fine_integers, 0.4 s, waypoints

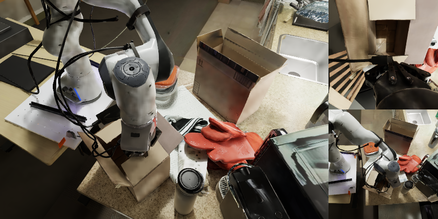R 467 -276 237, -2 2 -100, 44 90 1, 0. Camera 652 -551 845, -25 59 -77, 92 39 0
46724,-27566,23678,-6998,-30420,-176,0

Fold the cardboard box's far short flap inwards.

46617,-27828,22078,-7054,-30651,47,42
